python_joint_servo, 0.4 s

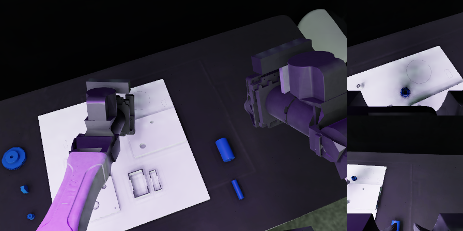R joints 0 72 73 -41 0 0, 340 -248 230, 76 1 -65, 0 -100 0, 28. L joints -25 123 92 -10 0 0, 505 17 55, 67 -32 -67, -43 -90 0, 42. Camera 157 10 761, 39 -16 -91, -40 -92 -1
right.servo_j([0.004, 1.255, 1.267, -0.716, -0.003, 0.005])
right.gripper.move(0.028)
left.servo_j([-0.436, 2.153, 1.600, -0.181, 0.003, 0.006])
left.gripper.move(0.042)

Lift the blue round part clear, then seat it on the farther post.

left.servo_j([-0.433, 2.160, 1.608, -0.155, 0.005, -0.005])
left.gripper.move(0.041)
